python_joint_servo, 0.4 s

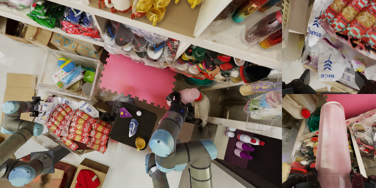R joints 94 -119 107 -114 -124 40, 393 -464 486, 52 -52 -68, 72 69 2, 51. L joints 73 -76 137 -153 -90 -98, 412 487 -37, 0 0 -100, -99 15 0, 87. Camera 372 -231 1202, 6 -4 -100, -8 -100 4
right.servo_j([1.639, -2.069, 1.875, -1.996, -2.164, 0.701])
right.gripper.move(0.051)
left.servo_j([1.272, -1.320, 2.398, -2.664, -1.569, -1.707])
left.gripper.move(0.087)

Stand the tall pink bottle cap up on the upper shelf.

right.servo_j([1.401, -1.958, 1.569, -1.971, -1.944, 0.432])
right.gripper.move(0.011)
